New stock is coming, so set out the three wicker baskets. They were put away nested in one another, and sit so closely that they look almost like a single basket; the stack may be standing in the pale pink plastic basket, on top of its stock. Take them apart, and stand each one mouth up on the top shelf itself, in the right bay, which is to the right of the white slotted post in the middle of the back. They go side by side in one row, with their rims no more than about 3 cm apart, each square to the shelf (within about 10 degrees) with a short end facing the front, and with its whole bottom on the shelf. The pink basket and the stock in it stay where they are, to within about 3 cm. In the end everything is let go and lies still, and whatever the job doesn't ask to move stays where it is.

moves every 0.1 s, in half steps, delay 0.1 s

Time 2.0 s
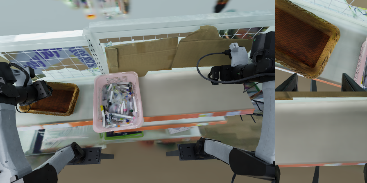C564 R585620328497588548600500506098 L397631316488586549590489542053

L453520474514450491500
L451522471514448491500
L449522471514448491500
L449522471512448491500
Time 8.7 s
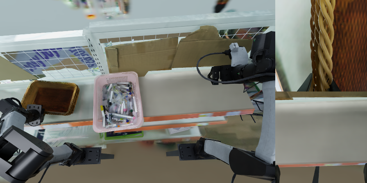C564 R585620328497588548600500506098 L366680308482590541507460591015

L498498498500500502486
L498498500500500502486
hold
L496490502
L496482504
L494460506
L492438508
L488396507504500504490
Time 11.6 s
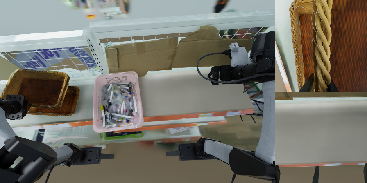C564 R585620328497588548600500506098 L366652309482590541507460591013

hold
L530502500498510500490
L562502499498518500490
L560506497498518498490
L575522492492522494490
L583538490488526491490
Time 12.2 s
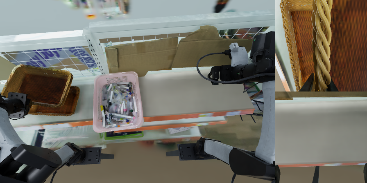C564 R585620328497588548600500506098 L371647310481587545514457589013

L601542489486530491490
L573536488488522493490
L571532490490522495490
L577536488488522495490
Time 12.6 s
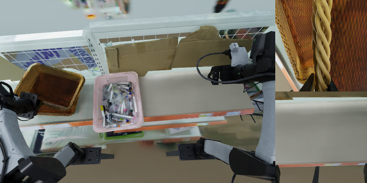C564 R585620328497588548600500506098 L384648311487588547526457587013

L595538487486528493490
L565536485486518495490
L561536485486514495490
L569538485486514495490
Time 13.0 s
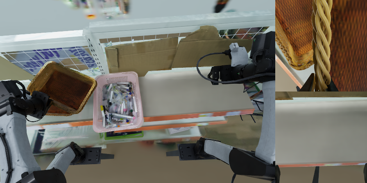C564 R585620328497588548600500506098 L396648312494587549539457582013

L585538486486518495490
L559536483486508497490
L555538485484506497490
L561540485482508499490
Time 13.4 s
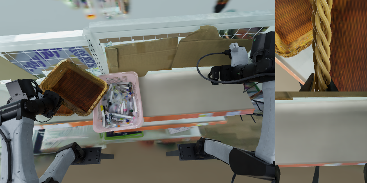C564 R585620328497588548600500506098 L409648313501587550549456575013

L575540488482514499490
L549538484484506501490
L545538488484504503490
L552538493484506503490
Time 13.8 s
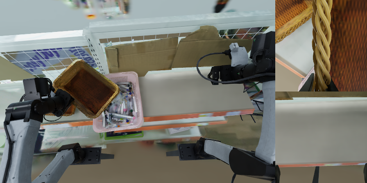C564 R585620328497588548600500506098 L421648313508587549556456570013

L568538497486512503490
L542536498486504505490
L540536504486504507490
L546536510488504509490
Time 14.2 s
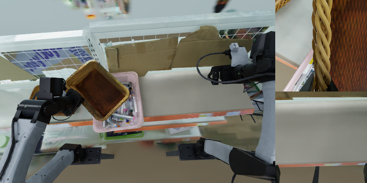C564 R585620328497588548600500506098 L433649313514588546563456564013

L563530515490510509490
L539524512492504508490
L537518518493504510490
L547510526497506510490
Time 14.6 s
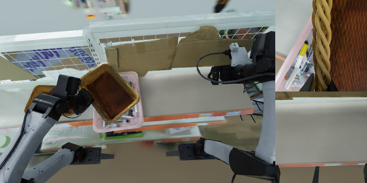C564 R585620328497588548600500506098 L443652314518589541569459560013

L566508531500512508490
L543512522498506508490
L541512524497506510490
L549512531499508510490
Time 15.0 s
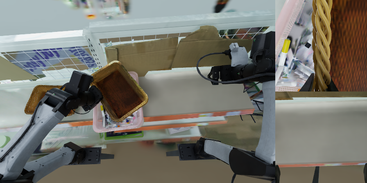C564 R585620328497588548600500506098 L454651317522589539574458553013

L568512536499514510490
L543514526499508510490
L543514526499508510490
L550514533499510510490
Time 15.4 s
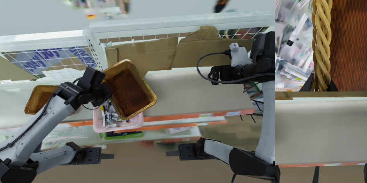C564 R585620328497588548600500506098 L465651321525589537578459546013

L570512540499514510490
L547516528499508510490
L547516526499510510490
L555516531502512508490
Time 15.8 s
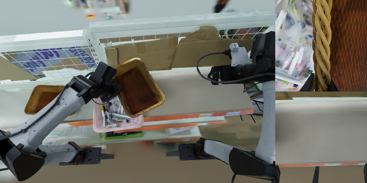C564 R585620328497588548600500506098 L475651326528589535582459540013

L572516538502518508490
L549522527499514510490
L549520527499514510490
L559518529499516510490
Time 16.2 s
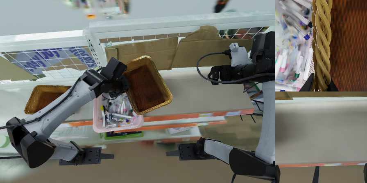C564 R585620328497588548600500506098 L485651330530589534584459534013

L574518534499520510490
L551526519497516510490
L549528519497516510490
L557524523497518510490
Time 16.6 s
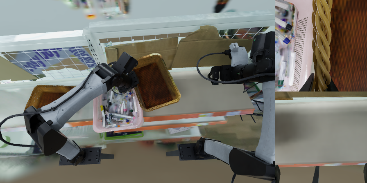C564 R585620328497588548600500506098 L495650335533589532587458527013

L576522532499520510490
L553528519497516510490
L553534519497518510490
L557534523497518510490
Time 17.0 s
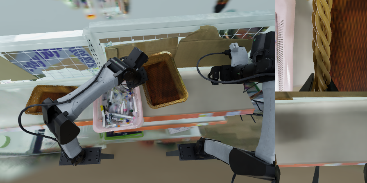C564 R585620328497588548600500506098 L506650340535589530589458520013

L574536532498522508490
L553540517495518510490
L541564512495516510490
L535580514497512510490
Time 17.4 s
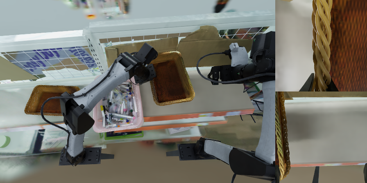C564 R585620328497588548600500506098 L516652344537589527590458513013

L539594520497510510490
L531610514497508510490
L518614507497506510490
L502614498495504512490
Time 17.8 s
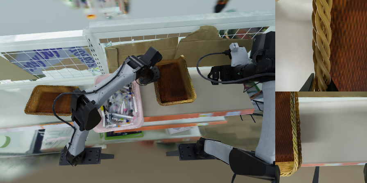C564 R585620328497588548600500506098 L523661348540588527590457508013

L488612493491502516490
L486610493491502516490
L486604493491502516490
L484598493493500516490
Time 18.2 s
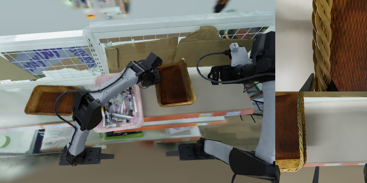C564 R585620328497588548600500506098 L525669349541587527589456507013

L482594493493500516490
L480588493493500516490
L480584493491500516490
L480582493493500516490
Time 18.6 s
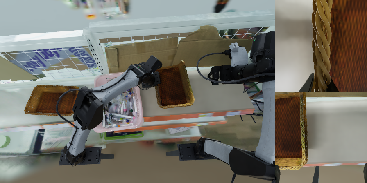C564 R585620328497588548600500506098 L525674349541587527589456507013

L480582493493500516490
L480582493493500516490
L478578493493500516490
L478574491493500516490
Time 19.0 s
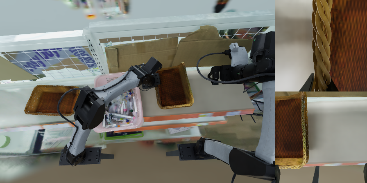C564 R585620328497588548600500506098 L526676349541587526589456506013

L478568491493500516490
L478564491493500516490
L478564493493500516490
L478564491493500516490
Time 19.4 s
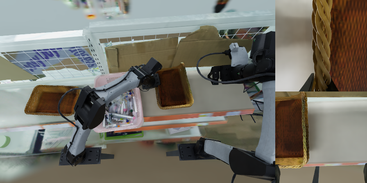C564 R585620328497588548600500506098 L525678349541587526590456506013

L480556493495500514490
L486534495497498510490
L492510502
L492508502
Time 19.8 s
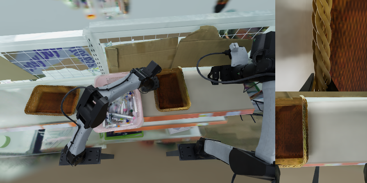C564 R585620328497588548600500506098 L524684348538590523591460508013

L492508502
L492508502
L492508504
L492508504
L492508502
L494508502
L494508502
L492508502
L496504502502500504524
L498502500500500502524
L500500498498500500518
L508496494496502496500
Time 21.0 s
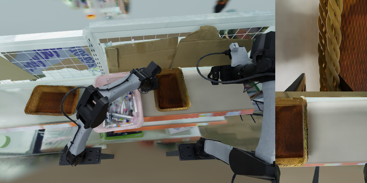C564 R585620328497588548600500506098 L522685349534590526592463508035

L501470482494504494500
L491442474492504492500
L491432474494506492500
L486404469497504488510
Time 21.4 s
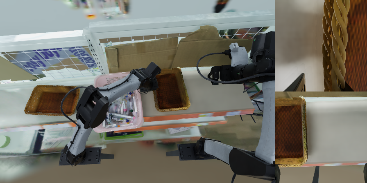C564 R585620328497588548600500506098 L520686348531592525594466509035

L479384473501502484510
L471372471501502484505
L481390481501500484500
L469408480503494486500
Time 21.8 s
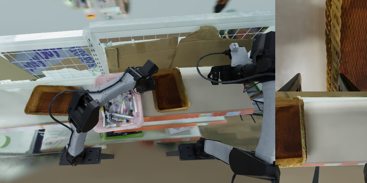C564 R585620328497588548600500506098 L515675343530592525594467510045

L451426471501488488500
L434428467501482490500
L453426480503484486500
L451426481503480486500
